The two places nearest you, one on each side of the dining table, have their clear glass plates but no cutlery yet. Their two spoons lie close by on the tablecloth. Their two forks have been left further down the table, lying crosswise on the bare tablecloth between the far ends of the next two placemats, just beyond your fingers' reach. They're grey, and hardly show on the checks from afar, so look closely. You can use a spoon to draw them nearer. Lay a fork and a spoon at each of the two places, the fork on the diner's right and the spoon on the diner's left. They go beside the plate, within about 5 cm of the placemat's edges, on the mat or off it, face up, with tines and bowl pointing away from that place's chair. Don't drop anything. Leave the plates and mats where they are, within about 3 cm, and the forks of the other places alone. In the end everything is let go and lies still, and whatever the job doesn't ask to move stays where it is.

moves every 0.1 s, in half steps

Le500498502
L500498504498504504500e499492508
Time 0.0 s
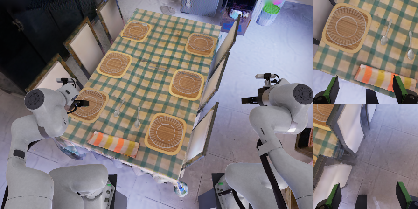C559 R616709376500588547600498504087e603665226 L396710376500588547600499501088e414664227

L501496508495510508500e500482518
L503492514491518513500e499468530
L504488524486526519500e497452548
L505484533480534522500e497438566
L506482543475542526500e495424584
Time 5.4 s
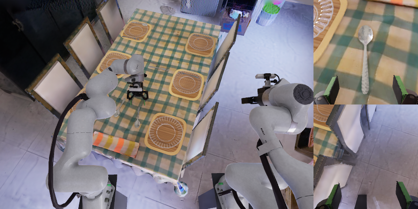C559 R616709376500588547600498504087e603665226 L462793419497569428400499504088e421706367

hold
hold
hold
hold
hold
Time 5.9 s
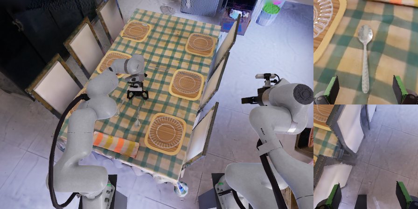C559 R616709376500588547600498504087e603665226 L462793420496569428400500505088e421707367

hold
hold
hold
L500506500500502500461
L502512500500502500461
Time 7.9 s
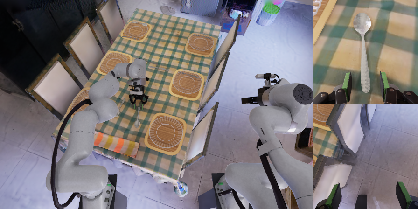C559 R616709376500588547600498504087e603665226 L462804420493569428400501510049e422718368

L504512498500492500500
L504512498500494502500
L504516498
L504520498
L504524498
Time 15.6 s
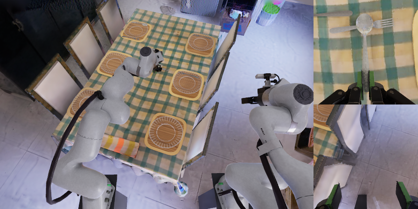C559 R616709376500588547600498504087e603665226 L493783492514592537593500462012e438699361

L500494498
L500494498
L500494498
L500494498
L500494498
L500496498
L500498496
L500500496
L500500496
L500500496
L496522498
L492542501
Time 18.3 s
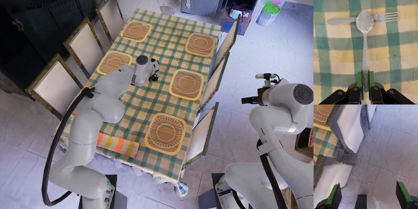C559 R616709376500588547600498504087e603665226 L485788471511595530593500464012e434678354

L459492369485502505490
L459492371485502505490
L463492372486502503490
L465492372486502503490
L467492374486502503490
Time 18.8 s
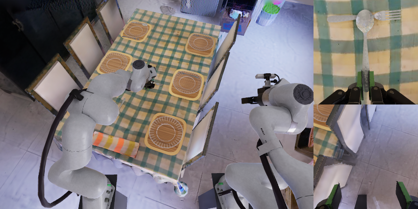C559 R616709376500588547600498504087e603665226 L478786453508597523593501464012e431665345

L469492374488502503490
L471490374488504503490
L473490373488504503490
L475488373488504501490
L475488375486504501490
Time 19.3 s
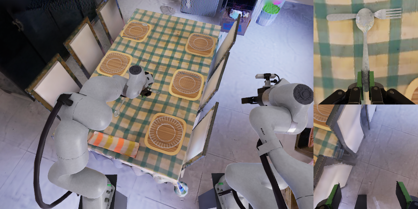C559 R616709376500588547600498504087e603665226 L472785435506598516593500464012e428656336

L472486377486504503490
L470486376488504503490
L475486391488504503490
L481488406490504503490
L488464436492504501490
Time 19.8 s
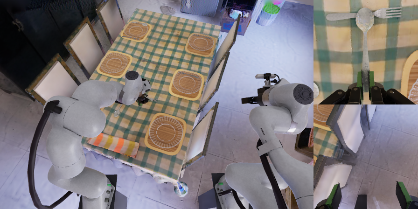C559 R616709376500588547600498504087e603665226 L467783419504599511594500465012e425649327

L496440463494504501490
L501438506502504498490
L504446541506504497490
L506462561509504495490
L510484575509504495490
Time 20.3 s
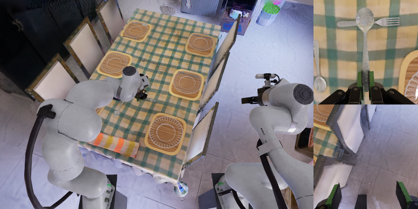C559 R616709376500588547600498504087e603665226 L466773424505599515595500468012e423647323

L513500588508504497490
L516514598508506497490
L516520578506506499490
L516526584506508499490e520542560
L513528590508508499490
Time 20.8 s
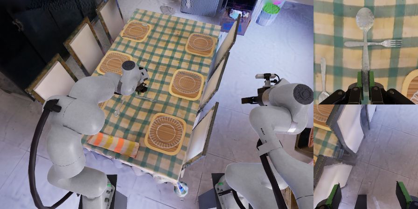C559 R616709376500588547600498504087e603665226 L466773437507598520595499470012e424651330

L514526602510508499490
L518522578506508499490
L522526581506508499490
L523528587506506499490
L522528599508506497490
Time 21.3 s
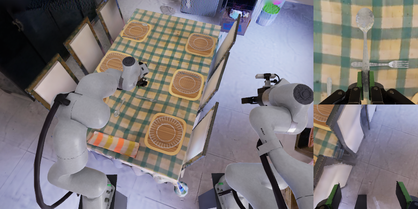C559 R616709376500588547600498504087e603665226 L466775452508597524596499471012e426658338

L520526580506506499490
L520530582506508499490
L519532588508508499490
L520532599508506497490
L518528580506506499490
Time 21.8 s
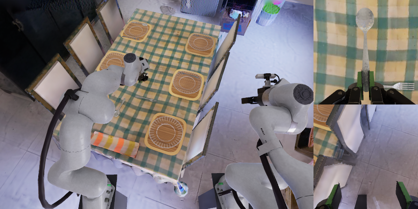C559 R616709376500588547600498504087e603665226 L467778466509595529596500472012e428666347

L518532584506506499490
L517534590506506499490
L516534600508506497490
L514530580506508499490
L514534582506506499490
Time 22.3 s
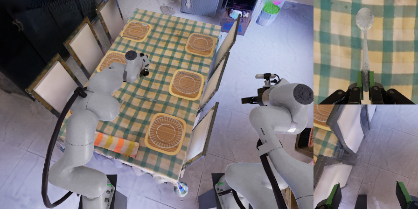C559 R616709376500588547600498504087e603665226 L468781479510594534596500473012e429676354

L511536588506506499490
L512536598506504497490
L510530577504506498490
L510532575506506497490
L509530569506506497490
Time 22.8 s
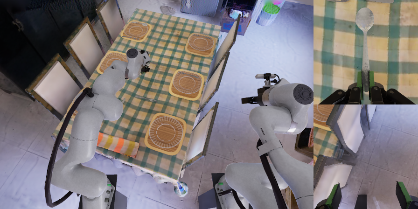C559 R616709376500588547600498504087e603665226 L469785493510592539597500474012e430690360

L507528567506504497490
L506526561504504498490
L505524549
L504522543502506498490
L504520537504506498490
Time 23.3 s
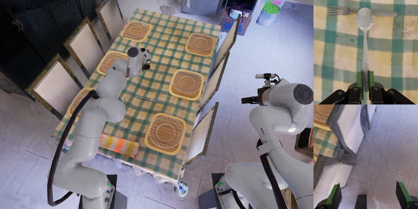C559 R616709376500588547600498504087e603665226 L470788501511590542597500475012e431701364

L503518532504504498490
L501518530
L499518528
L499518528502504498490
L499516526
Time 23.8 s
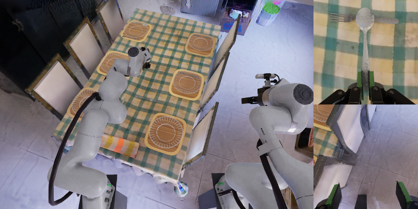C559 R616709376500588547600498504087e603665226 L471789505511589544597500475012e431708365

L498516518
L497514512
L497512508
L495512506
L496512504
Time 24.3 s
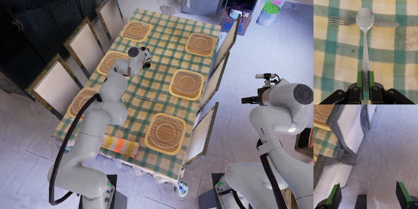C559 R616709376500588547600498504087e603665226 L471789507512589545597500476012e432712365

L496512504
L496512504
L496512504
L496512504
L496514502
L496514502
L496514502
L496514502
L496514502
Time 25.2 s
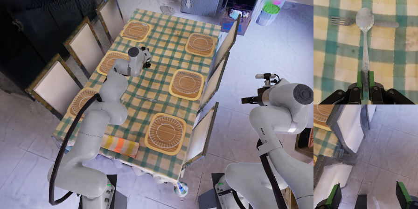C559 R616709376500588547600498504087e603665226 L471789507512589544597500475012e432712366

L496514502
L496512504
L498506504
L500502504
hold
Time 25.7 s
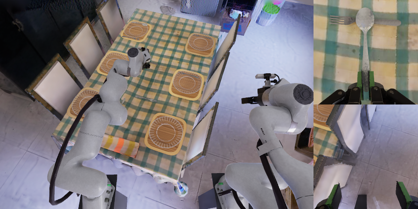C559 R616709376500588547600498504087e603665226 L470791507512589544597500474012e431714366

hold
hold
hold
hold
hold
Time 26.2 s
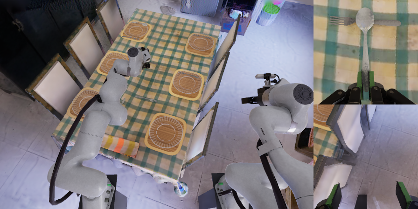C559 R616709376500588547600498504087e603665226 L470790507512589544596500474012e431715366

hold
hold
hold
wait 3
L500516500502500500490
L498532498504500500490
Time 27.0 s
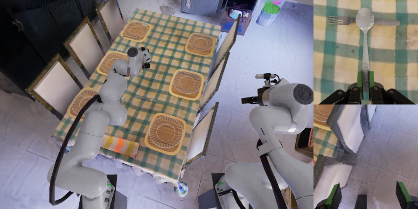C559 R616709376500588547600498504087e603665226 L470791507513589544596499473012e431715366

L498540500
L498542500
L496528496
L495512491
L490506477498500502490
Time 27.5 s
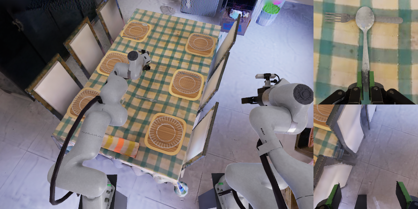C559 R616709376500588547600498504087e603665226 L471796507513588545596499473012e431717366

L485504466
L474500437489500505490
L465496410485500507490
L457492389481500506490
L452488375479500508490
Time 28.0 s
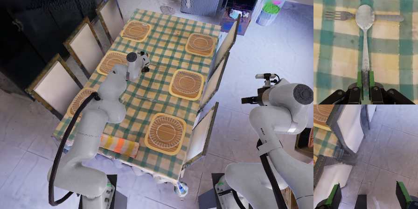C559 R616709376500588547600498504087e603665226 L468796501513590543596499473012e430706365

L450486364477500508490
L450484360479500508490
L450484360479500506490
L448484362481500506490
L448482362481500506490
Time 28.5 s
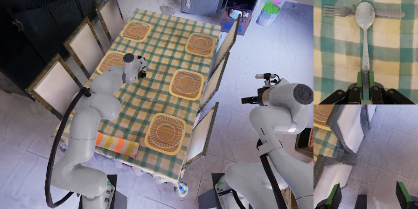C559 R616709376500588547600498504087e603665226 L462794484510594532596499473012e427686360

L448482364481500506490
L448482364481498506490
L447480366481498506490
L445480366481498506490
L446480364481498506490
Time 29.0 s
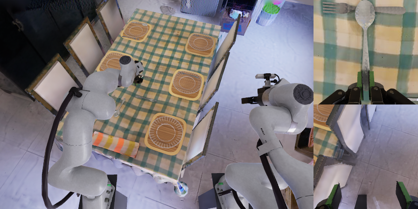C559 R616709376500588547600498504087e603665226 L456792468507597524596500473012e425673353

L446480364481498504490
L446480364481498504490
L445480366481498504490
L445480366481498504490
L452482380483498504490
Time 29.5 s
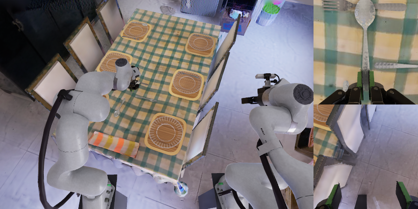C559 R616709376500588547600498504087e603665226 L450790451505599514596499472012e422663346

L459482393485498505490
L467466414490496503490
L473450431494496501490
L483430474
L491416511
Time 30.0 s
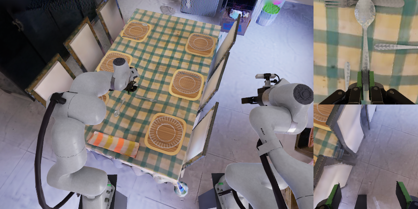C559 R616709376500588547600498504087e603665226 L448783445503599510596499472012e421658340

L491434513
L491460507
L489486493
L486500482
L486502480
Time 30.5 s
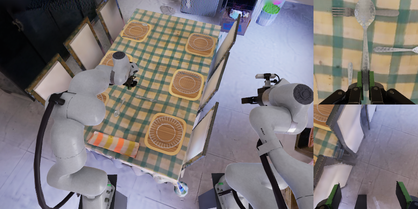C559 R616709376500588547600498504087e603665226 L448776448503599510596499472012e421657339

L486502482
L486502482
L486502482
L486502482
L486502482
L488502483
L489500485
L493498485
L495496487
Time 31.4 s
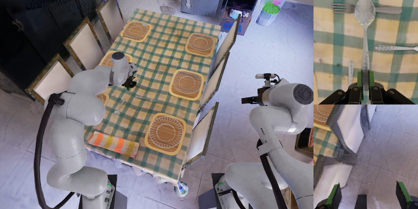C559 R616709376500588547600498504087e603665226 L447777447503600509596499473012e420657339

L497494490
L497494490
L497494490
L497494490
L497494490
L497494490
L497494492
L498494496
L498496500
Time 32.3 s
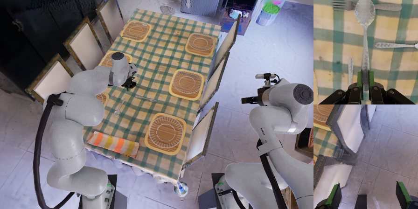C559 R616709376500588547600498504087e603665226 L447776445503600509596499473012e420656338

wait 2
L500502504
L500502504
L489500509502516500490
L476498514502532500490
L462496520500544500490
